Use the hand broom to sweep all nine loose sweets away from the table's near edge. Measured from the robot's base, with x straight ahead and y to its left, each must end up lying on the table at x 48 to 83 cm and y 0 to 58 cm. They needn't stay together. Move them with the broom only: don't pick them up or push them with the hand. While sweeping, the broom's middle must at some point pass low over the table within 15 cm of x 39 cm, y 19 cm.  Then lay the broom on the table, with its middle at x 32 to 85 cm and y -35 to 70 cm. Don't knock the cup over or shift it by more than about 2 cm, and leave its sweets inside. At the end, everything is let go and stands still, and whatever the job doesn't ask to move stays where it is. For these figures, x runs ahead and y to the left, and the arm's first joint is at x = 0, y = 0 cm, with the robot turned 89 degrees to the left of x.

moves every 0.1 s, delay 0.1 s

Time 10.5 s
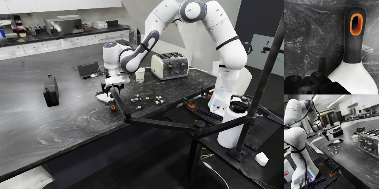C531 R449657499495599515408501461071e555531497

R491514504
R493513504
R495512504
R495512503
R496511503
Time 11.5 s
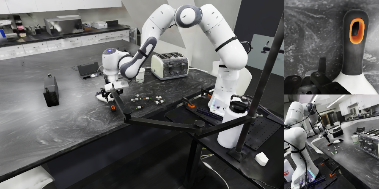C531 R448664499495599515408501461071e551536497

R496501503
R496501503
R497501503
R498501502
hold
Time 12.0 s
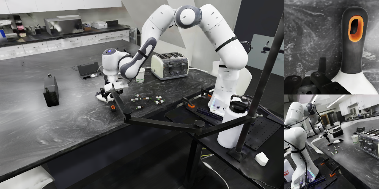C531 R447664500494599516408501461071e551537497

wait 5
R496510502
R493519505500499500500
R493518505
R493521505
R493520504500498500500
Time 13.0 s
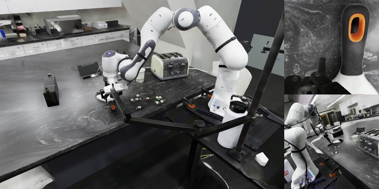C531 R446669501494598516408501461071e549540497

R493515503
R494514502
R495512501
R496511501
R498508501
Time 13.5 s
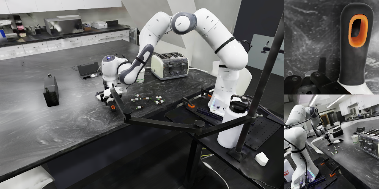C531 R444675502493598516408500461071e546544497

R498508501
R499508501
R499508501
R499509501
R499507501
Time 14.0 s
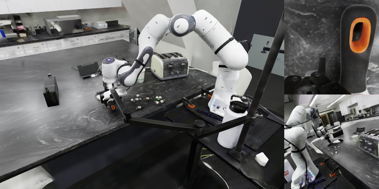C531 R444678502493598516408500460071e545546497

R499504501500499500490
R499502501500499500490
R499500500500499500492
hold
hold
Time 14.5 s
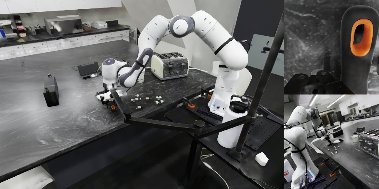C531 R444679502493598516408500460061e545547497

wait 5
R500500501500499500460
R500500501499499500460
R500500500499500500460
R500500500499500500460
R500500500499500500461
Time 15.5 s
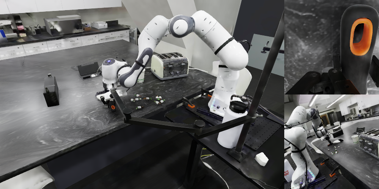C531 R444679503493598516409500460034e545547497

R500500500499500500467
R500500500499500500467
R500500500499500500467
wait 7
R501500498
R501500498
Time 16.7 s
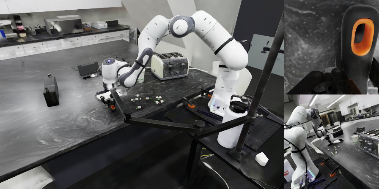C531 R443679503493598516409500459034e545547498

R501500498
R501500498
R501500498
R501500498
R501500498
R501500498
R501500498
R501500498
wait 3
R502501501
R502488501
R502475501
R507456498499500499490
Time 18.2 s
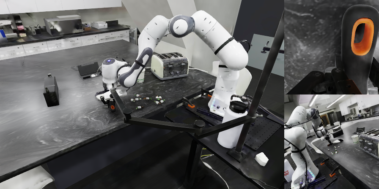C531 R443678502493599515409499460034e546545498

R513439495499500498490
R531434486495499495490
R548435477492499493490
R558447475491499492490
R561459477492499492490
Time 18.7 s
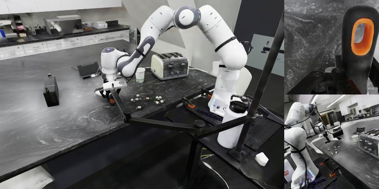C531 R448661494495600504409497459034e552535499

R560468480492499492490
R546478488495499494490
R544479489495499494490
R544477487494499494490
R548474483492499493490
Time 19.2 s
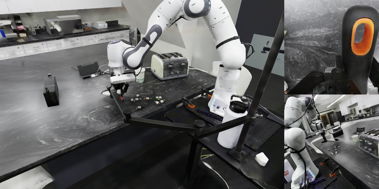C531 R462654485502600492409499458034e561525500

R538477490495500495490
R539476491495500495490
R542475489494499494490
R545474487493499494490
R548472486492499493490
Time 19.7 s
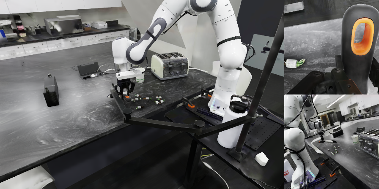C531 R474648477509597479410499457034e568519501

R550471486492499493490
R548473488493499494490
R548473488492500494490
R549474488492500493490
R546476490493500494490
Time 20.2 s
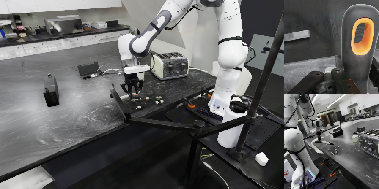C531 R489641469517592464410499456034e576512499

R546476490492499494490
R547475489491499493490
R543477492493499494490
R540478493493500494490
R537480494494500495490
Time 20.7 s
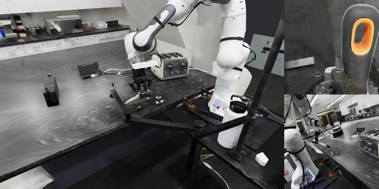C531 R502635462524584451411499454034e583508496

R535481495495500495490
R531483497496500496490
R523486500498500497490
R519487501499500497490
R517488501499500497490
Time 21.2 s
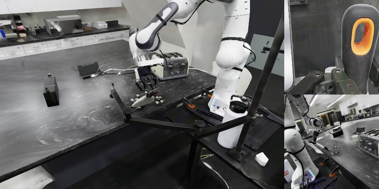C531 R511632459528578444412499453034e587506493

R517488501
R516488502499501498490
R516488502499501498490
R516488502499500497490
R515488502
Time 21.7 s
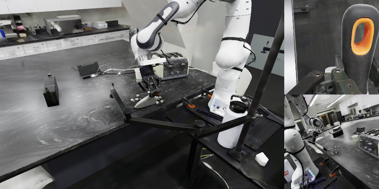C531 R515631457530575441412498453034e589505492

R512489503
R509490504
R508491505
R507491505
R507491505
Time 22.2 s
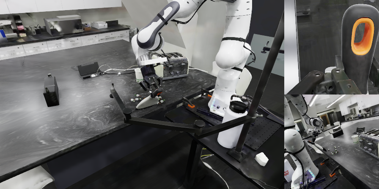C531 R516631457531574440412499453034e589505492

R507491505
R506491505
R506491505
R506491505
R506491505
R506491505
R505492504
R504495503
R503498502
hold
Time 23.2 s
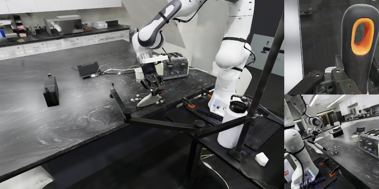C531 R518628458531575442412500453034e592504490

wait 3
R498501499
R498501499
R498501499
R498501499
R498501499
R498501499
R498511499
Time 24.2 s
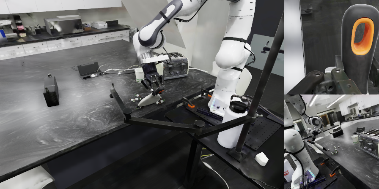C531 R518628458531575442412500453034e592504490

R498521499
R497532501
R495541504501500501490
R489539517504499503490
R483534530507499504490
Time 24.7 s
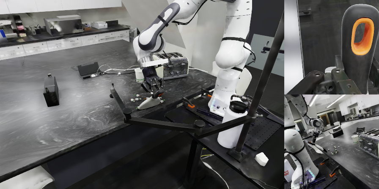C531 R518636459530575441411500455034e588505494

R484523527506498504490
R480517531507498504490
R476516534509498505490
R480514528508498504490
R478516530508498504490
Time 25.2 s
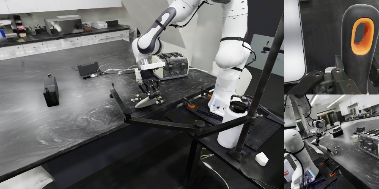C531 R513641470527580447411500455034e584508499

R477518534508498504490
R480517528507498504490
R478518530508499504490
R476520534509499504490
R479517528508498503490
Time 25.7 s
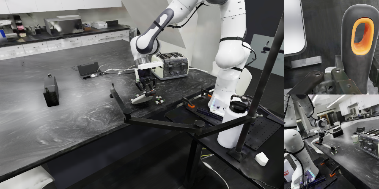C531 R507645481524585453411500455034e582510502

R477518531508498504490
R475520534509498504490
R479518529508498504490
R477518531508498504490
R476518534509498504490
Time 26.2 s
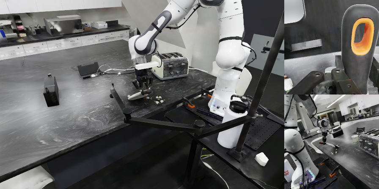C531 R501648492520589459411500455034e579512505

R479516527507498503490
R485498516505498502490
R490482507504498502490
R494469502503497501490
R498460499503497500490
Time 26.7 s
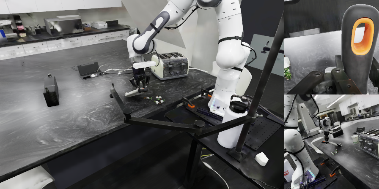C531 R496647499518591462411499455034e579513506

R500468498502498500490
R501479497
R503491498
R503498498
R503501497
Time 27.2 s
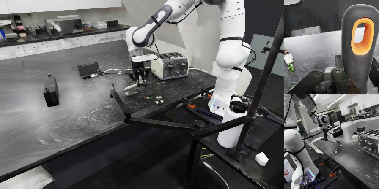C531 R496638499518592464411499455034e582510503

R503501498
R503501498
R503501498
R503501498
R503501498
R503501498
R502501498
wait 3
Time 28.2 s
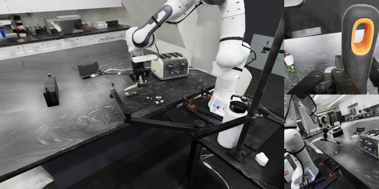C531 R496639498518591464411500454034e583510502

hold
R513497498500498499490
R525495496498496498490
R538491493497494497490
R546489493496493497490
R547488494496493498490
R549487495495492498490
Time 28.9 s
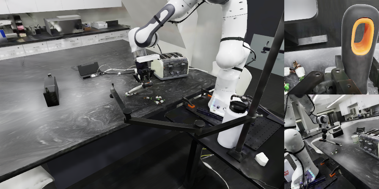C531 R507637495525589461414502450034e586507499

R551487496495492498490
R551488496495492498490
R539491498496494499490
R538491497496494499490
R541490496495493499490
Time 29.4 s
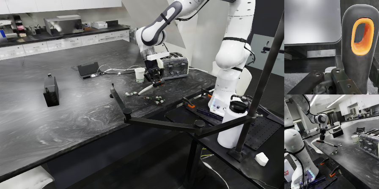C531 R524634492532585458418503443034e594503492

R546489496494492498490
R536491498496494499490
R537490498496494499490
R539490497495493499490
R545489496494493498490
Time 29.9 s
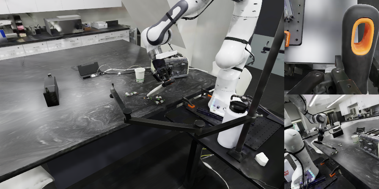C531 R538631489539581456423503437034e600501486

R535491499496494500490
R536491499496494500490
R539491498495493499490
R543490497495493498490
R544494497495493498490
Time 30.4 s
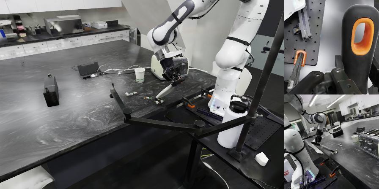C531 R553628487546576454428503431034e606500480

R543497497495493499490
R533508500496494500490
R523517503497495500490
R508525507499496501490
R496532513500497503490
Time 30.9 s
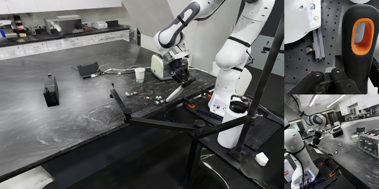C531 R565630484551572453431501428034e609500478

R485531521502497504490
R478529526503497504490
R470525533504497505490
R462521538505498507490
R468515531504498505490
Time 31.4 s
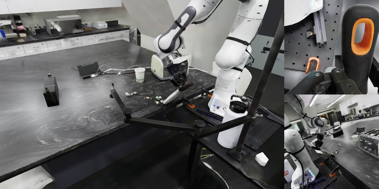C531 R560639491547577456432500427034e604500484

R467515532504499505490
R465516535505499505490
R471515530505499504490
R468516532505499505490
R465518534506499505490
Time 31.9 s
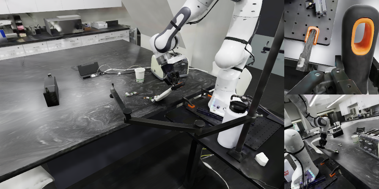C531 R550642499542581460432499427034e599502490

R469516530505499504490
R467517532506499505490
R464519535506499506490
R469517530505499505490
R466518532505499505490
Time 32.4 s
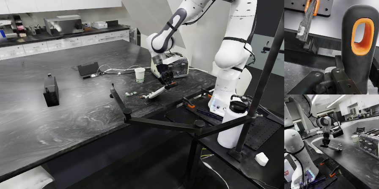C531 R541646508537586466432500426034e595504496

R463520535506499506490
R467518531505499505490
R466517532505499505490
R463517533506499505490
R469514528505499505490
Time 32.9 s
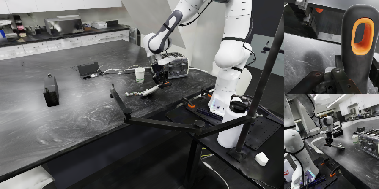C531 R531650517532590471432500426034e591506501

R478497519503500503490
R487480511
R492467508
R496458505
R497466503
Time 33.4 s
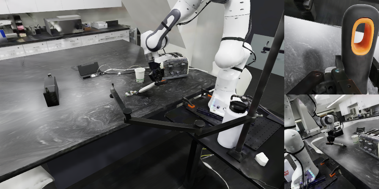C531 R527644521530591472432500427034e591506501

R498477501
R498489500
R499497500
hold
hold
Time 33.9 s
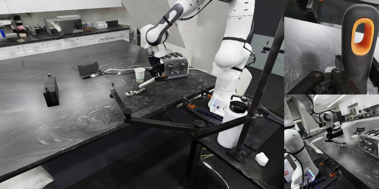C531 R527638522529592474432501427034e594504497

hold
hold
hold
hold
hold
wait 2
